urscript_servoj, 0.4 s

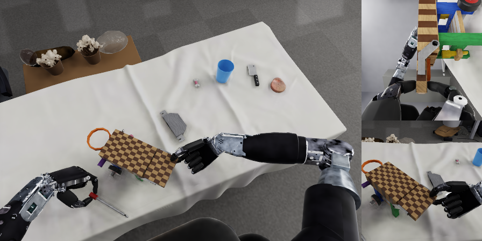R joints -46 -53 59 -104 -137 35 -21, 313 -66 119, -3 100 -1, 1 0 -100, 15, tips 27 23 142, 16 60 140, 2 26 75, -14 30 76, -32 34 79. L joints -59 62 -73 -80 10 -25 -33, 327 187 35, -49 -39 -78, 62 -78 0, 13, tips -16 29 139, -5 67 134, 6 33 70, 22 35 69, 39 39 70. Camera 125 -7 764, 41 -18 -89, -39 -92 1
servoj([-0.8079, -0.9240, 1.0263, -1.8067, -2.3927, 0.6039, -0.3749]) # right
rq_move(217) # right
set_thumb([0.027, 0.023, 0.142]) # right
set_index([0.016, 0.060, 0.140]) # right
set_middle([0.002, 0.026, 0.075]) # right
set_ring([-0.014, 0.030, 0.076]) # right
set_little([-0.032, 0.034, 0.079]) # right
servoj([-1.0362, 1.0819, -1.2750, -1.3983, 0.1728, -0.4420, -0.5716]) # left
rq_move(223) # left
set_thumb([-0.016, 0.029, 0.139]) # left
set_index([-0.005, 0.067, 0.134]) # left
set_middle([0.006, 0.033, 0.070]) # left
set_ring([0.022, 0.035, 0.069]) # left
set_little([0.039, 0.039, 0.070]) # left

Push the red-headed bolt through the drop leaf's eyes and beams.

rq_move(255) # right
set_thumb([0.027, 0.022, 0.142]) # right
servoj([-1.0422, 1.1076, -1.2711, -1.4357, 0.2311, -0.3897, -0.6078]) # left
rq_move(255) # left
